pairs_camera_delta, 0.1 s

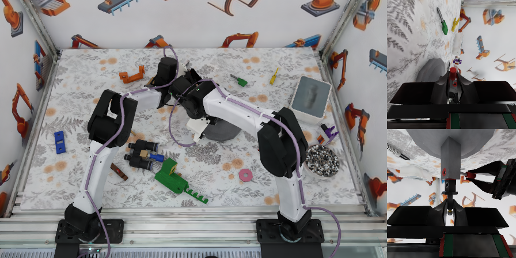R 100 -111 974, 41 -14 90, -81 -52 29, 14. L 69 -140 1078, 90 -13 41, 27 -56 -78, 16. Camera 948, 1 -50 -87

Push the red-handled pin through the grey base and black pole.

R: position x=+0 y=+0 z=+0 rotation rx=+0.1 ry=+0.1 rz=+0.0 grip=-14 | L: position x=+2 y=-1 z=-7 rotation rx=+0.7 ry=+1.0 rz=+0.4 grip=-16
